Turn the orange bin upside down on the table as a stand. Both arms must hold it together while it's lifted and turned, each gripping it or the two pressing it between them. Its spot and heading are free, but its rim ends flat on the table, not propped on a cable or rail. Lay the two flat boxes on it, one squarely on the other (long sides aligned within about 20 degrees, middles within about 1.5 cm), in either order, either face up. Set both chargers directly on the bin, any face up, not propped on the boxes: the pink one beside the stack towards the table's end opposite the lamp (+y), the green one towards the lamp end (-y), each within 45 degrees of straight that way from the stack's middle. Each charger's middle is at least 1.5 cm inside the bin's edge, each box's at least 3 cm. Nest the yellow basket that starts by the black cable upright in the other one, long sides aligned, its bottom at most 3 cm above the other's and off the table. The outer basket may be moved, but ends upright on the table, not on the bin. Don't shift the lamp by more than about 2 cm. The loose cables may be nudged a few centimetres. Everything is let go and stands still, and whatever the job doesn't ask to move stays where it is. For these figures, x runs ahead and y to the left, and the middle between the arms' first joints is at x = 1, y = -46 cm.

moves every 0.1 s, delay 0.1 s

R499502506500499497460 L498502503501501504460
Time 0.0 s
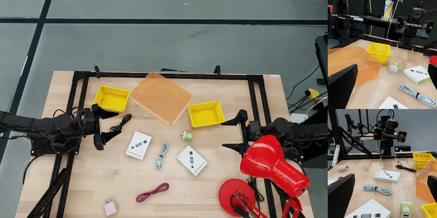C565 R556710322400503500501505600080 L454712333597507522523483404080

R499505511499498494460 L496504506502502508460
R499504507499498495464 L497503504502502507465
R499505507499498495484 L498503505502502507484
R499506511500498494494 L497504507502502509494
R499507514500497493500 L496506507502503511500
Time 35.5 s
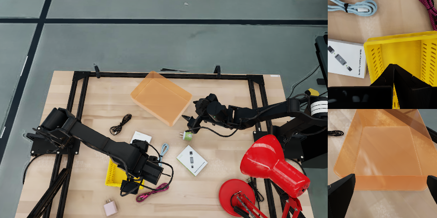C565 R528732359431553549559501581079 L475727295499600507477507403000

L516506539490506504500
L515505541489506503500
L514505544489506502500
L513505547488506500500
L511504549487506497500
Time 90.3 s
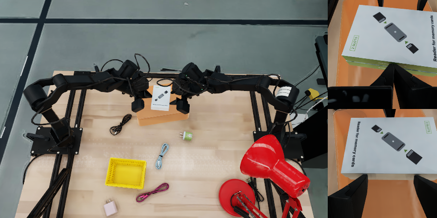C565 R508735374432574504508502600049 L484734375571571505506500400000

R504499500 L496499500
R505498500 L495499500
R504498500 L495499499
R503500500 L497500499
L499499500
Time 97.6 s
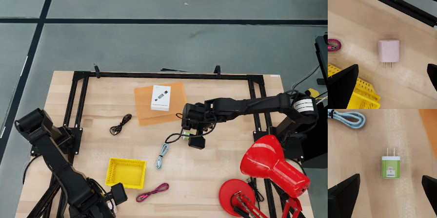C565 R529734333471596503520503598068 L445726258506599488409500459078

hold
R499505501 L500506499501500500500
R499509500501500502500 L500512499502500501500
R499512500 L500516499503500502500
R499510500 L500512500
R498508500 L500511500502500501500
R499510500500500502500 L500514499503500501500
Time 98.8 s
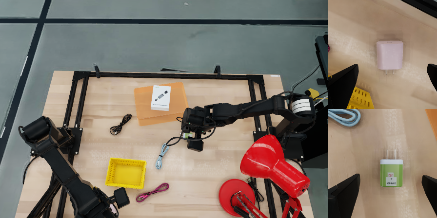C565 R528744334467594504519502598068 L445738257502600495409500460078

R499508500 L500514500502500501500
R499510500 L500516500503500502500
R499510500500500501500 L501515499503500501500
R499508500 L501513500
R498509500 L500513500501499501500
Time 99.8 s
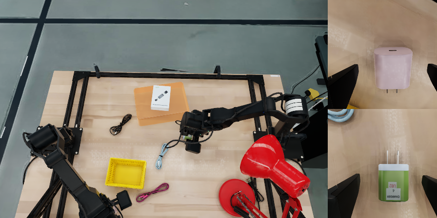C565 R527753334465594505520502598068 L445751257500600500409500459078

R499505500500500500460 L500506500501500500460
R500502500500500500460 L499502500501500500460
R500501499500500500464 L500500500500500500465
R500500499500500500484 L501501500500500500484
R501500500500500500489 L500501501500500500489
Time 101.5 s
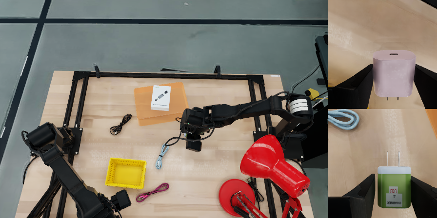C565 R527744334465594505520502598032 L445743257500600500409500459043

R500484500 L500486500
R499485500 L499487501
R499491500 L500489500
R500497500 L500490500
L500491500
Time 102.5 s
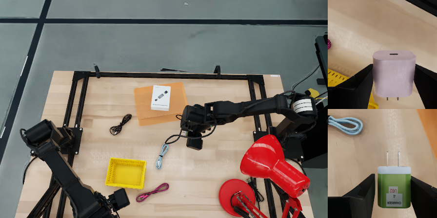C565 R527739334465594505520502598032 L445734257500600500409500459043

L499495500
L500495500
L500494500
L500494500
L500495500
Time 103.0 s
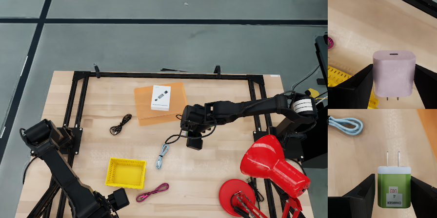C565 R527738334465594505520502598032 L445732257500600500409500459043

L499495500
L500494500
L500494500
L500496500
hold
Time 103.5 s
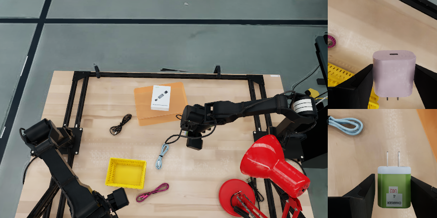C565 R527738334465594505520502598032 L445729257500600500409500459043

hold
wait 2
L505499505500498500490
L519495518500494500490
L535490535500488499490
L546486552499482498490
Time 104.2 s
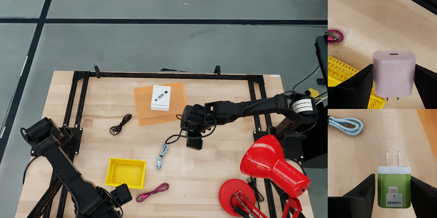C565 R527738334465594505520502598032 L450728262500600500411500453043

L548484566499479498490
L545483575499478498490
L536483577499478498490
L526485571500480498490
L515488557500485499490
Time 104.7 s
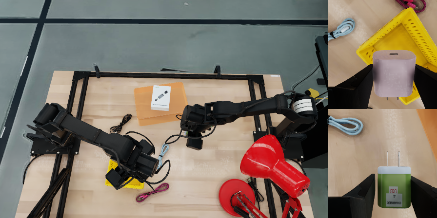C565 R527739334465594505520502598032 L471720295503600499434501425043

L507492536500491499490
L503497514500497500490
L500499502
hold
hold
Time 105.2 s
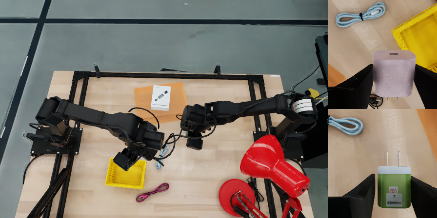C565 R527739334465594505520502598032 L474718307504600500443502418043

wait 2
L503501506500498500490
L509503523500493500490
L515506547500487500490
L516508568500482501490
L513509583500479502490
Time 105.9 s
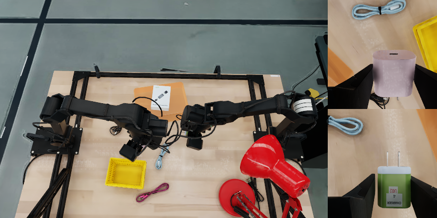C565 R527739334465594505520502598032 L479720323503600500457502410043

L505510591500478502490
L496510590500478502490
L489510582500480502490
L487508564500484501490
L489505539500491501490
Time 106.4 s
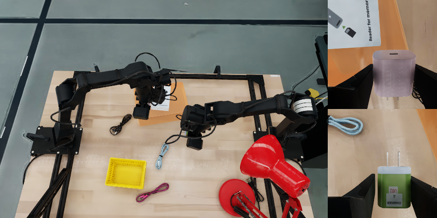C565 R527739334465594505520502598032 L477724364500600500491500400043

L495502515500497500490
L500500503
hold
hold
hold
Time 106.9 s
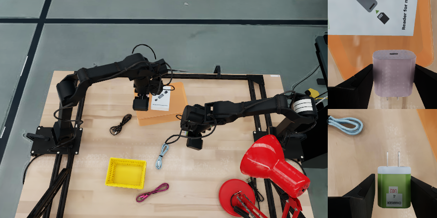C565 R527739334465594505520502598032 L477725368500600501494500400043

hold
R497497506500502499490
R489489524500509500490
R483480545500518500490
R483475561500523500490
R487474565500524500490
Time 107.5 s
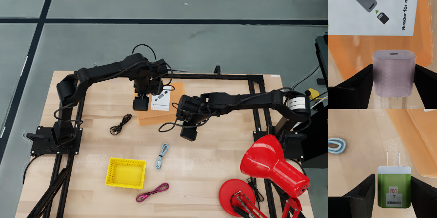C565 R522732349467594511539502592032 L477725368500600500494500400043

R493479558500521500490
R497487538500514500490
R499495516500506500490
R500499503
hold
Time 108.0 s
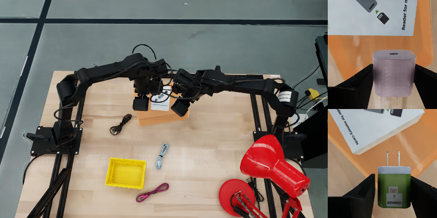C565 R520727366470594518558502582032 L477725368500600500494500400043

hold
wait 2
R500505500 L500505500
R500509500 L500509500
R500511500 L500510500
R500510500 L500509500
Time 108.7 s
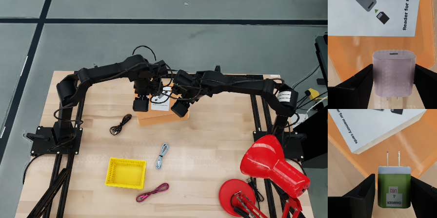C565 R520729366470594518557502582032 L476727368500600500494500400043

R500508500 L500508500
R500507500 L500507499
R500507500 L501506499
R500507500 L500507500
R501506500 L500506500
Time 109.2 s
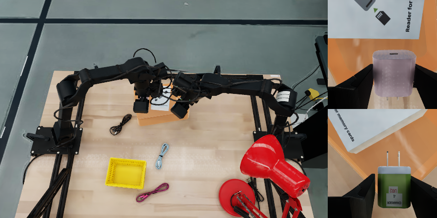C565 R520732366470594518557502582032 L476731368500600500494500400043

R500505500 L500506500
R500505500 L500505499
R500505500 L500506500
R500506500 L500506500
R500506500 L500505500
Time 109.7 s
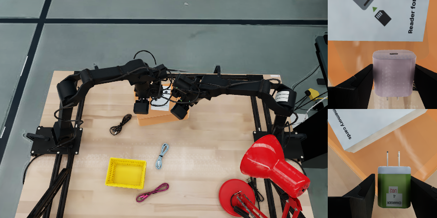C565 R520735366470594518557502582032 L476733368500600500494500400043

R500505500 L500505499
R500505500 L501506499
R501506500 L500506500
R501506500 L500505500
R500504500 L500503500
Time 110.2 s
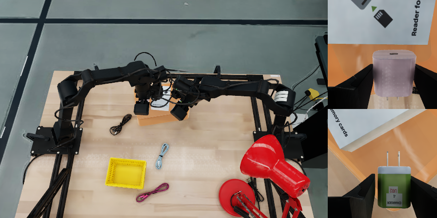C565 R520737366470594518557502582032 L477736368500600500494500400043

L500502499
hold
hold
hold
R500500500500500500517 L500501500500500500517
R500500500500500500517 L500501500500500500517
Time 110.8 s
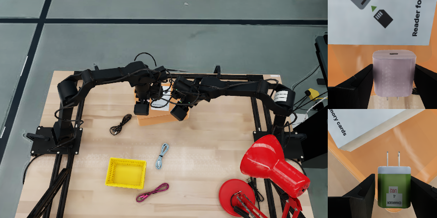C565 R520738366470594518557502582035 L477736368500600501494501400046

R500500500500500500513 L500501500500500500513
L500499500
hold
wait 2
R501494499 L500494500
R503488498 L499488500
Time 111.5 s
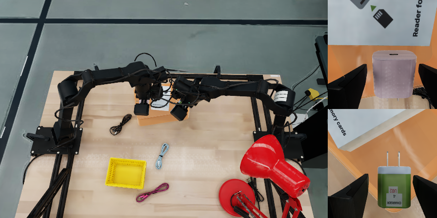C565 R520737366470594518557502582047 L477736368500600501494501400059

R503485498 L499485499
R502489498 L499489499
R504491498 L497490499
R505488497 L496488498
R506487497 L494486498
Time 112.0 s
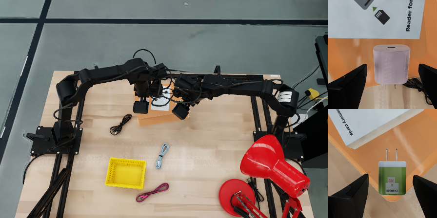C565 R521732365470594518557502582048 L476730368500600501494501400059

R506486497 L494486498
R507486496 L494486497
R505490498 L496490498
R505490498500500500532 L495490497500500500521
R507489497500500500532 L494489497500500500521
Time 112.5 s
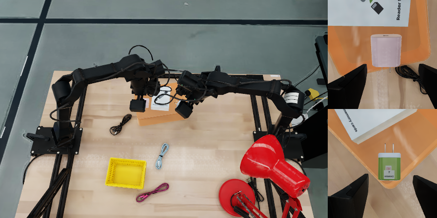C565 R524726364470594518557502582059 L473724366500600501494501400067

R508487496500500500520 L492487496500500500513
R507487496 L492487496
R508488496 L492487496
R506491498 L495491497
R503496499 L498496499
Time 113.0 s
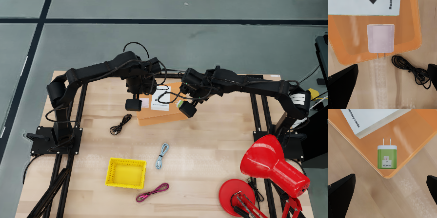C565 R528720362470594518557502582078 L470718365500600500494500400079

hold
hold
hold
hold
hold
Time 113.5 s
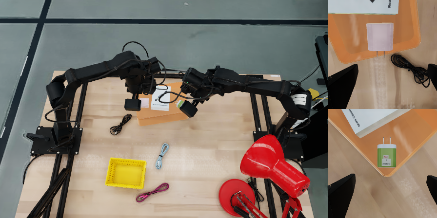C565 R528719362470594518557502582078 L470718365500600500494500400079

hold
hold
hold
hold
hold
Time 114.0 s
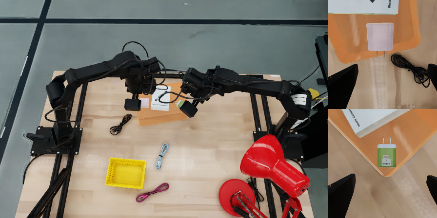C565 R528719362470594518557502582078 L470718365500600500494500400079

hold
hold
hold
hold
hold
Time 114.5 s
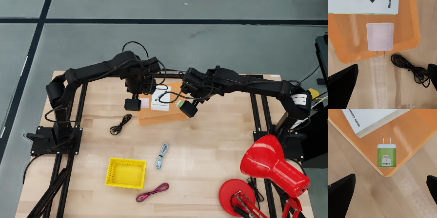C565 R528719362470594518557502582078 L470718365500600500494500400079

done
